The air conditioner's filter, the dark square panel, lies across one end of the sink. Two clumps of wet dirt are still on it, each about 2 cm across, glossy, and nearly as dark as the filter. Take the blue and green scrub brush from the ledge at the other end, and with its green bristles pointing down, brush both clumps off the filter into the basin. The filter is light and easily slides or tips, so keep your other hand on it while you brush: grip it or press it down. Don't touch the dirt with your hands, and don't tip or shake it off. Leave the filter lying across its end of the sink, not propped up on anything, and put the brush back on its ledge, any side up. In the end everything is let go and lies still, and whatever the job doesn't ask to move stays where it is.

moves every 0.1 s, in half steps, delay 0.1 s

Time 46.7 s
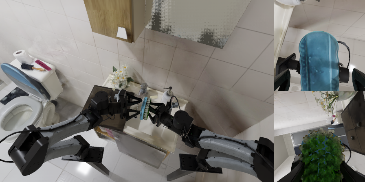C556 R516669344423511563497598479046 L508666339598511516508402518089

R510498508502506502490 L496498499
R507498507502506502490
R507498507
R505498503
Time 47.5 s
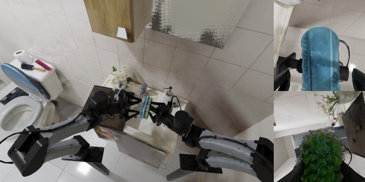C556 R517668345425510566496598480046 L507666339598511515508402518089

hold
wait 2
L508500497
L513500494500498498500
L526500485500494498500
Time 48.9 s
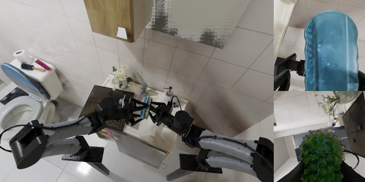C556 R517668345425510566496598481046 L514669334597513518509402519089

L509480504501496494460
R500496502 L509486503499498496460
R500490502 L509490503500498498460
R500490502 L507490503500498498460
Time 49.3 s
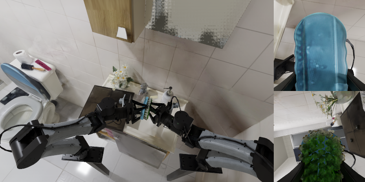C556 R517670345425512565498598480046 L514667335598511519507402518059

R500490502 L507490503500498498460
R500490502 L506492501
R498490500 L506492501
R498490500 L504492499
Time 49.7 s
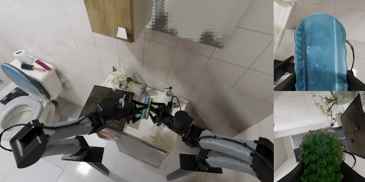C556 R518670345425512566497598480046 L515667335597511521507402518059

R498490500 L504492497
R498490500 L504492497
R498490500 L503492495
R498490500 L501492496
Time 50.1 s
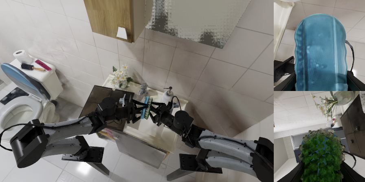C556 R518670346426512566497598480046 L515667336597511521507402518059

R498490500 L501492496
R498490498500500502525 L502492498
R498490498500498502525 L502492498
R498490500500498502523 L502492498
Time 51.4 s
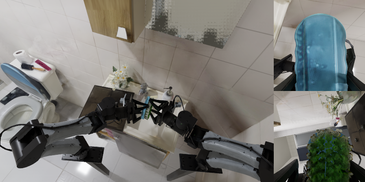C556 R520664343425507565494598483070 L516664334598509518506402517059

R527578446522490439491 L466550526508494535490
R516602452528490420488 L450570539509492551490
R515618457534490408493 L440584541513492561490
R516628463539492400490 L435584536516496566490
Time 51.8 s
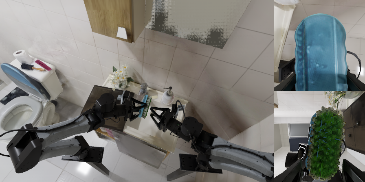C556 R520665334420512559512599497057 L512666337596519520517402510059

R520626466545492399493 L430588531517498570490
R523618467547492398490 L428592529515498572490
R525612471549492398493 L424594528515498574490
R524606475551492399490 L422596530518496576490
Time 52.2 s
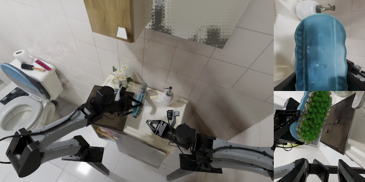C556 R518676324422531555548585520044 L505672342588541523542409499059

R521596482553492401493 L420598531518494578490
R504584497556492405490 L423592526518494578490
R490574512557492409493 L429584523520494578490
R465566531557490411489 L440576515520494578490
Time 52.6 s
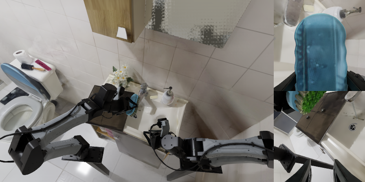C556 R514689318434551556575550543032 L498681346573562528567426490059

R448556540556488415493 L448570505522494577490
R433546547555486419490 L453564500522492577490
R427544546555484421493 L450560505524490577490
R429546545555482419489 L447554510524486577490
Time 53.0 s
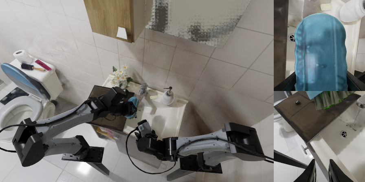C556 R500699321451561563582507557019 L497688344553578534585450480059

R433548545554482417493 L445552512526486577490
R442548541552484417494 L443544512525486573490
R454548539550486418500 L441538513526484566490
R479542530542490427500 L440530515522484555490
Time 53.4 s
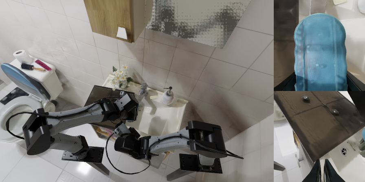C556 R481704326462560571571470563007 L497694343531586541594478475059

R500538524533492437500 L442522516518484545490
R526528518524498453500 L444516516514484534490
R535522512518502464500 L450512515511486528490
R538522509515504471500 L453512512508488523490
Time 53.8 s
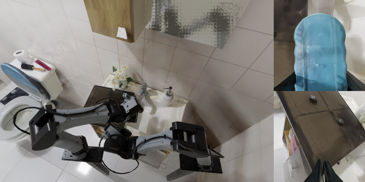C556 R475707329469558576559450563005 L495696343520586547597491476059

R536522508512504476500 L455512510508488523490
R536524508510504478500 L457512510506490521490
R534524506511504480500 L463510509505490519490
R531522505509504482500 L471508507505494515490
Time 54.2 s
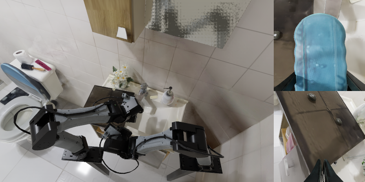C556 R476708329471557577557446561005 L493696344514586549598496478059

R527518503506504487500 L481504505504496509490
R520514500504502491500 L489502504
R513508502 L494500503
R504504501
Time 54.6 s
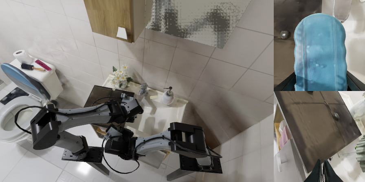C556 R479710330476556579554440559005 L490697345509586551598502480059

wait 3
R497508505 L487506506
R496514509 L474510515500502498490
R495528517 L444520537501506496490
R492538524 L424526552503512491490
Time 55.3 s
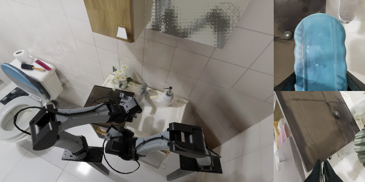C556 R479712330477556580553438558005 L486698346507586551598503481059

R491536520 L416528562502518487490
R491532518 L424528564504524487490
R490522510497500507500 L437524558505528485490
R489518506495498507500 L446522552506530487490
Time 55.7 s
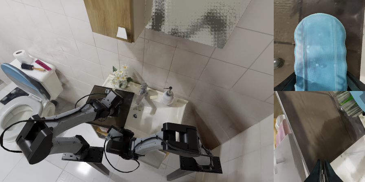C556 R480717332478555581552437557005 L467704356506586551599502485059

R492520503495498505500 L463520541506530487490
R496522503494498503500 L476520535508528486490
R496522503494498501500 L498520525508526488490
R498522502492498499500 L511518518508522488490
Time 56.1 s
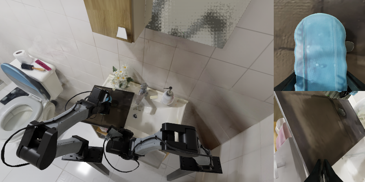C556 R479717333476553581554438556005 L454709361509586550598501481059

R500522500492498499500 L521508515508518488490
R500522500492498499500 L523500512506514489490
R500522500492498499500 L521494513506510491490
R500520500492498499500 L518494511506508491490
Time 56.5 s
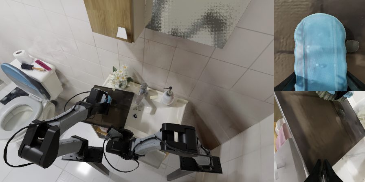C556 R478717333476553582555438556005 L454712362513586550597500475059

R500520500491498497500 L518496509504506491490
R502520500493498497500 L518496509504506491490
R502520500493498497500 L513498506503506491490
R502520500493498497500 L509500503501504494490
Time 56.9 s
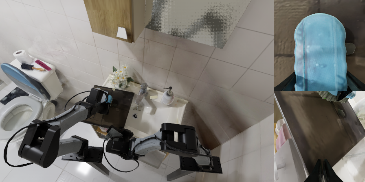C556 R478717333476553582555438556005 L455711363515585551596498474059

R502520500493498497500 L504500501
R502520500493498497500
R502520500491498497500
R502520500491498497500
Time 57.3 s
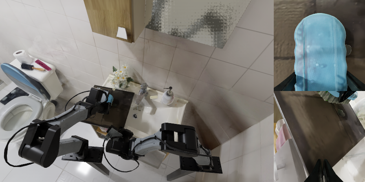C556 R478717333476552582555438556005 L456711363518584551596496472059

R502520500491498497500
R502520500491498497500 L498506500
R502520500491498497500 L498510500
R502520500493498497500 L502518500498498502490
R502520500491498497500 L506520499
R502520500491498497500 L522514496
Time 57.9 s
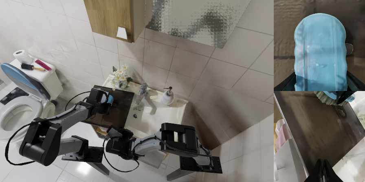C556 R478717333476552582555438556005 L456713363518585550596496472059

R502520500491498497500 L535506492
R502520500493498497500 L554498486
R502520500491498497500 L562494483502492502490
R502520500491498497500 L570494481502490502490
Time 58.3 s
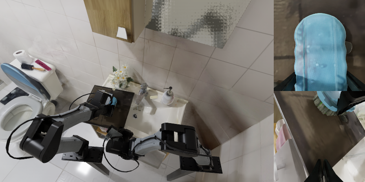C556 R478717333476552582555438556005 L463715360519585549595496469059

R502520500491498497500 L576490482502488502490
R504518499493498495500 L555490488500488500490
R504518497493498495500 L554490486500486500490
R506518497493498495500 L558492482500486500490
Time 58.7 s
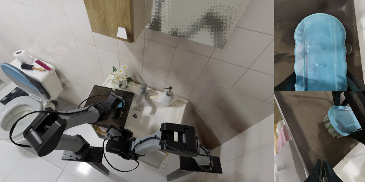C556 R478717333475553581556439556005 L475715357519584550595497468059

R506518497493498495500 L550492483500490502490
R506518497493498495500 L555488478500490500490
R506518497495498493500 L551484479500488502490
R506518497495498493500 L550464471501488504490
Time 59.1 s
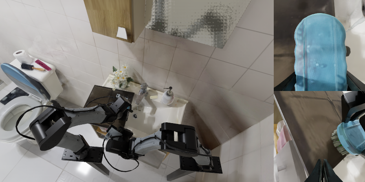C556 R478717333475553581556439557005 L484714354519585550595497469059

R506518497495498493500 L539444467501486506490
R506518497495498493500 L508420468504478509490
R506518497495498493500 L487408464502474512490
R506518497495498493500 L472418468502476514490
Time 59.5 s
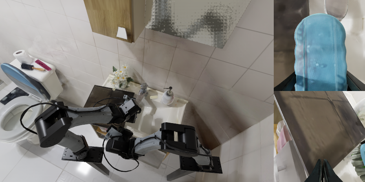C556 R478717333475553581556439557005 L494707348519585549596495471059

R506518497495498493500 L465430474502478514490
R506518497495498493500 L463460484503482516490
R506518497495498493500 L466478490502486514490
R506518497495498493500 L473482497504490511490
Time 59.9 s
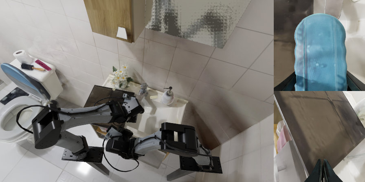C556 R478717333475553581556439557005 L493699345513586549598497478059

R508518497495498493500 L480482502505494507490
R506518497495498493500 L486480502507496505490
R506518497495498493500 L489478504509496504490
R506518497495498493500 L492480503509496503490
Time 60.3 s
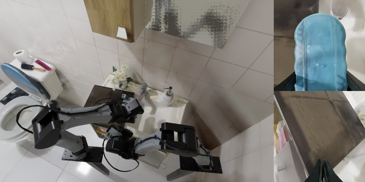C556 R478717333475553581556439557005 L491699344510587548598500480059

R506518497495498493500 L496484503506498501490
R506518497495498493500 L496492503
R508518497495498493500 L496498501
R506518497495498493500
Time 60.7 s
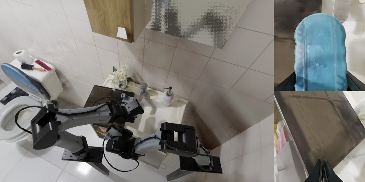C556 R478717333475553581556439557005 L490696344508585551598502481059

R508518497495498493500
R506518497495498493500
R508518497495498493500
R508518497495498493500 L484504503500498500490
R508518497495498493500 L467508506
R506518497495498493500 L439516511500496498490
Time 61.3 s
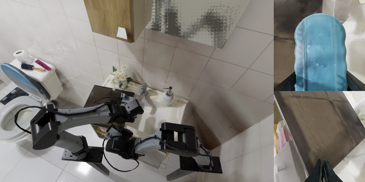C556 R478717333475553581556440557005 L490696344509585552598501481059

R508518497495498493500 L415528513500494500490
R508518497495498493500 L413532514498494498490
R508518497495498493500 L421532510
R508518497495498493500 L425532511495500497490
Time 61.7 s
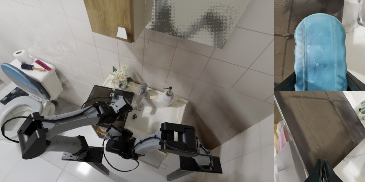C556 R478717333475553581556440557005 L476697347506584554599501488059

R508518497495498493500 L424534509495502497490
R508518497495498493500 L454530504495506497490
R508518497495498493500 L456530504495508497490
R508518497495498493500 L452530507495508495490
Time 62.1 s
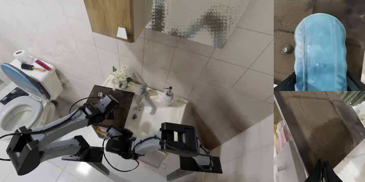C556 R478717333475553581556440557005 L463700349504584555600500493059

R508518497495498493500 L433534510497504494490
R508518497495498493500 L456526506497508494490
R508518497495498493500 L463526507497512494490
R508518497495498493500 L459528509497512492490
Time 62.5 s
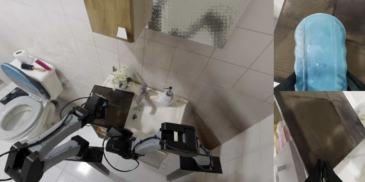C556 R478717333475553581556440557005 L451702351502584555600499498059

R508518497495498493500 L439532511499508492490
R508518497495498493500 L437534509499512492490
R508518497495498493500 L445532510501518492490
R508518497495498493500 L467526510503522491490
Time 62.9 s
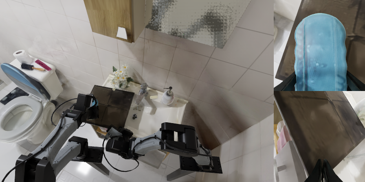C556 R478717333475553581556440557005 L437706352499585553600498505059

R508518497495498493500 L483534509504524491490
R508518497495498493500 L492542510504524491490
R508518497495498493500 L502548510505522493490
R508518497495498493500 L510546512505518493490
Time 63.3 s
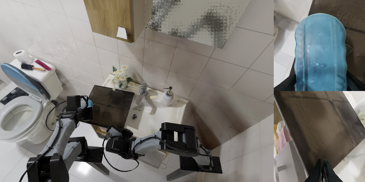C556 R478717333475553581556440557005 L429711351500585552600498503059

R508518497495498493500 L531528515509516492490
R508518497495498493500 L544514517511514492490
R508518497495498493500 L566502517511510492490
R508518497495498493500 L577500511509506494490
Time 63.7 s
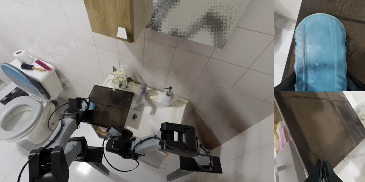C556 R478717333475553581556440557005 L432716351504586552600498496059

R508518497495498493500 L585500507507500495490
R508518497495498493500 L584500503505492493490
R508518497495498493500 L556502504503486493490
R508518497495498493500 L555498511503484493490
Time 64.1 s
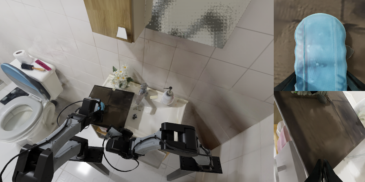C556 R478717333475553581556440557005 L447716351509585553599498487059

R508518497495498493500 L564490517505484495490
R508518497495498493500 L561492513505490493490
R508518497495498493500 L570488514507496493490
R508518497495498493500 L573492511506500491490
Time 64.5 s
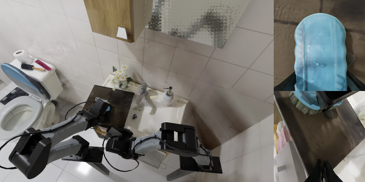C556 R478717333475553581556440557005 L456716351506585552599499490059

R508518497495498493500 L565494511505502493490
R508518497495498493500 L573492511505508493490
R507518495495498493500 L577492511505512495490
R507518495495498493500 L569494510505514495490
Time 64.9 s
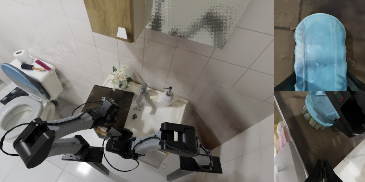C556 R478717333475553581556440557005 L466715351508585552599499486059

R508518497495498493500 L577492511505510495490
R508518497495498493500 L579494510503506495490
R507518495495498493500 L570496508503504495490
R507518495495498493500 L574494505503502495490
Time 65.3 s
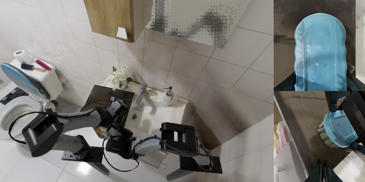C556 R478717333475553581556440557005 L477714351512584552598500478059

R507518495495498493500 L573492501
R508518497495498493500 L571474489
R507518495495498493500 L555460478500494500490
R507518495495498493500 L519440470497490505490
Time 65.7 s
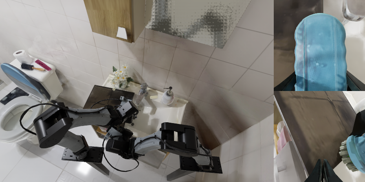C556 R478717333475553581556440557005 L490710350516583554597498475059

R507518495495498493500 L496428464496488509490
R507518495495498493500 L478438467494488511490
R508518497495498493500 L471450473494490513490
R507518495495498493500 L470480481494492513490
